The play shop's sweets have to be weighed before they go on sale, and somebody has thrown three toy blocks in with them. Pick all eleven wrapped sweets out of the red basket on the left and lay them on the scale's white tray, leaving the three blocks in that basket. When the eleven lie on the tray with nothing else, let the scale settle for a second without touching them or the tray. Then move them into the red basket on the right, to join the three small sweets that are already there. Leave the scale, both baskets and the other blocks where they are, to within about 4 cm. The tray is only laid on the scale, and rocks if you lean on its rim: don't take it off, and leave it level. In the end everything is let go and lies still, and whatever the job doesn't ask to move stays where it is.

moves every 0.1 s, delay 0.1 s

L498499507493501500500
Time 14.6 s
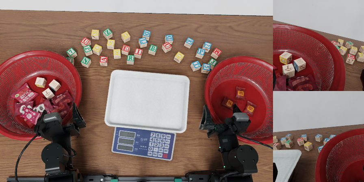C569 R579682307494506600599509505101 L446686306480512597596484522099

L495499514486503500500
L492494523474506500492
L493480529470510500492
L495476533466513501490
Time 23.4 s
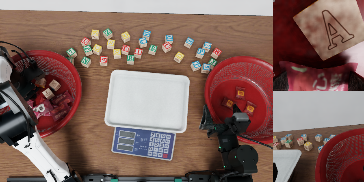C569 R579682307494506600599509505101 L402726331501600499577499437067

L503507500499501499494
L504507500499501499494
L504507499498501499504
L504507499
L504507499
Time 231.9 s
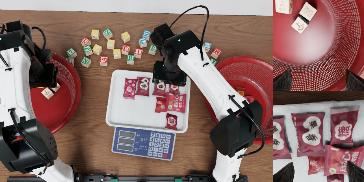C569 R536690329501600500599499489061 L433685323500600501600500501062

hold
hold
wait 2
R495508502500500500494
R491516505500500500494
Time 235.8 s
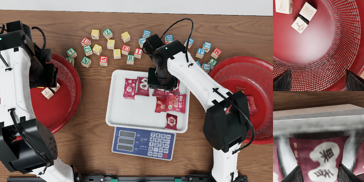C569 R533705329503600496599497489038 L433685323500600501600500501062

R551442498510499505500
R571453489509499505500
R578465481507498503500
R578476478505496502500
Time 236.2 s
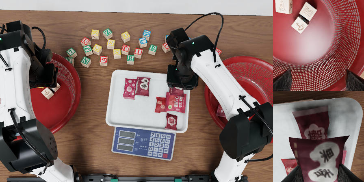C569 R551694326501600497599498485038 L433685323500600501600500501062

R577482477505494502500
R576482478506493502500
R576481479507493502500
R575482479507492501500
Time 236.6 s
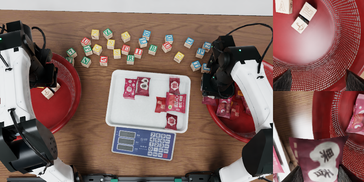C569 R578692318500600494598499482038 L433685323500600501600500501062

R575484478506492500500
R570499478506491500500
R566513479505491499500
R544535484505490499500
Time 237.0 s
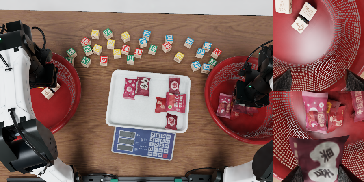C569 R603694311498600496598501481038 L433685323500600501600500501062

R526550491504491499500
R508553493502492500500
R502548495501495500500
R501531497502497500500
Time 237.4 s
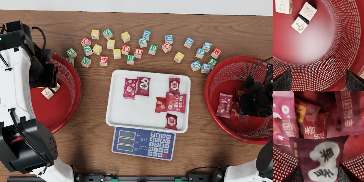C569 R612712308499600498599500487038 L433685323500600501600500501062

R502517499
R503504501503499500514
R503497502503499499514
R503495503504499499509
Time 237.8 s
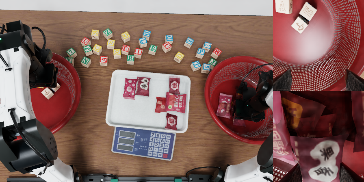C569 R612720307499600496599501489046 L433685323500600501600500501062

R503494503504499499500
R503494503504499499500
R503493504504499499500
R503493503504500499500
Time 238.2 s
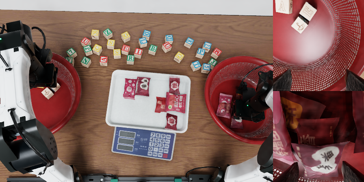C569 R612721307499600496599501489051 L433685323500600501600500501062

R502493503503500500500
R501494503
R501495503
R501496502
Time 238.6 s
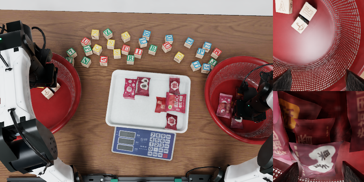C569 R613720307500600498599500489051 L433685323500600501600500501062

R500497502
R500498502
R499499502
R499499502
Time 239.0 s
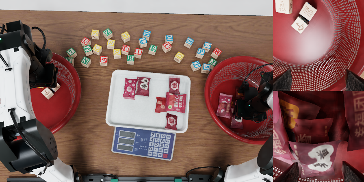C569 R613719307500600499599500489051 L433685323500600501600500501062

R500499502
R500499502
R500499502
R501499502
R501499502
R501499502
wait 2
R500491500
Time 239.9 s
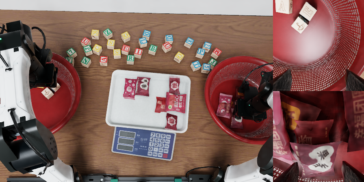C569 R613719308500600499599500489051 L433685323500600501600500501062

R500483500
R501460501
R501440503
R491428507504500498500
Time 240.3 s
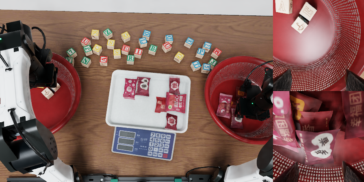C569 R612711306498600496599502489051 L433685323500600501600500501062

R479427509505500497500
R452452510503501498500
R432475513502501499500
R419495510500504500500
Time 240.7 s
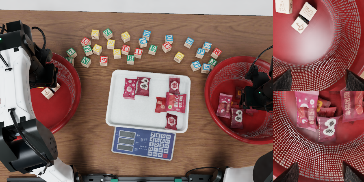C569 R603689309500600500600500493051 L433685323500600501600500501062

R417502508499507500500
R417503507500509500500
R417504507500510500500
R417505508499510500500
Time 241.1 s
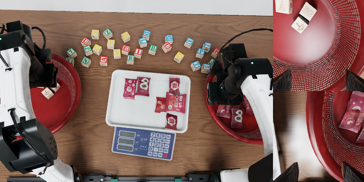C569 R574688312500600501600500498051 L433685323500600501600500501062

R417510509498510499500
R425511509498510499500
R432510508498510499500
R451508506498509499500
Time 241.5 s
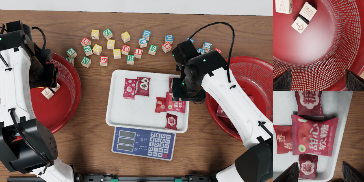C569 R547689315499600501600501496051 L433685323500600501600500501062

R466508503498507498500
R484508501498506498500
R493508500498504497500
R497508499498503497500
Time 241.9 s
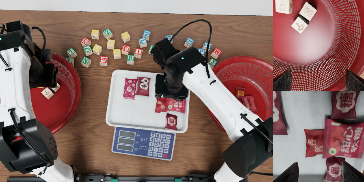C569 R536689317498600502600502491051 L433685323500600501600500501062

R498508499498502497500
R498508498498501497500
R498508498498501497500
R499507499
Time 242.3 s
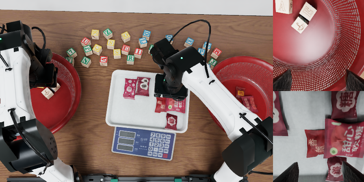C569 R535690317499600501599502489051 L433685323500600501600500501062

R500504500
R501502500
hold
hold
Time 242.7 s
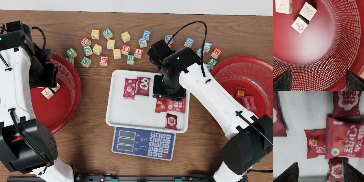C569 R535691317500600500599500488051 L433685323500600501600500501062

hold
hold
hold
R500503499500486500534
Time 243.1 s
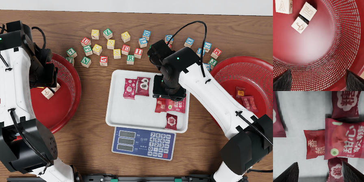C569 R535691317501600500599499488051 L433685323500600501600500501062

R499505497500474500534
R500507495500461500516
R500510494499453500500
R501510494499449499500
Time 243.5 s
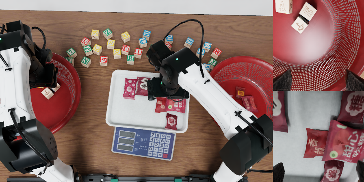C569 R535692317501600500599499510084 L433685323500600501600500501062

R501509494499446500500
R501509494500445500500
R501509494500445500500
R501508494500444500500
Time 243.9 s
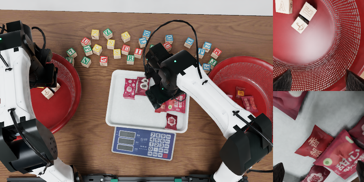C569 R535694316501600500583499556084 L433685323500600501600500501062

R501507495500444500500
R501508495500444500500
R501509495499445500500
R502515494499458500500
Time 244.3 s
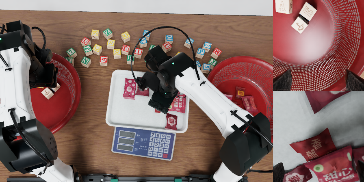C569 R535697316501600500544499590084 L433685323500600501600500501062

R502522494499470501500
R502522493499482501500
R502518493498489500500
R502514494498494501500
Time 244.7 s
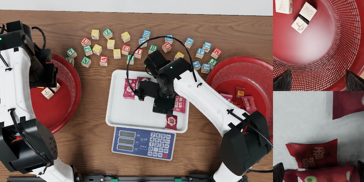C569 R535702316501600501517499599084 L433685323500600501600500501062

R501514494498496501500
R502515494497497500500
R502514494496498499500
R502512494496498499500
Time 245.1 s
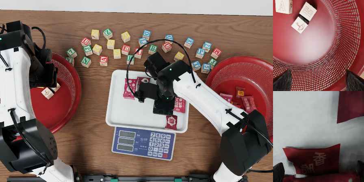C569 R535705316501600501515499599084 L433685323500600501600500501062

R502511494496498499500
R501508494497498500494
R501508495498498500494
R501507495498498500487
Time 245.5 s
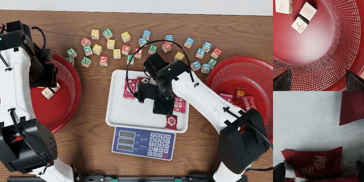C569 R535706316501600500515500599081 L433685323500600501600500501062

R501507494497498500487
R501506495498498500487
R501506495498499500487
R501506495497499500487
